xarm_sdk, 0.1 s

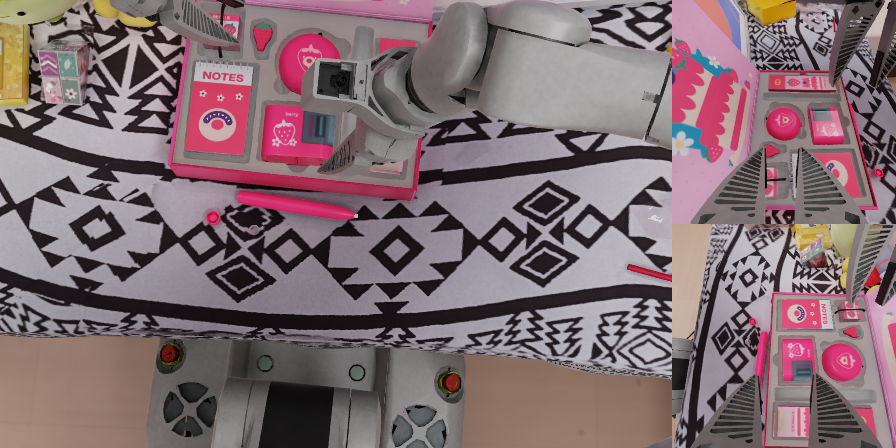R 409 -15 153, 4 38 -93, 100 2 5, 69. L 538 121 154, -1 -54 -84, -100 1 1, 41. Base. Camera 130 -47 1084, 18 2 -98, 10 -100 0
right.set_servo_cartesian([409.5, -15.1, 152.8, 176.9, -22.0, 92.5])
right.set_gripper_position(487)
left.set_servo_cartesian([538.2, 121.3, 154.2, 179.5, -32.9, -90.2])
left.set_gripper_position(292)
base.move(0.0, 0.0, 0.0)

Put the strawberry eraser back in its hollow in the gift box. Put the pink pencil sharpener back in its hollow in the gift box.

finish()
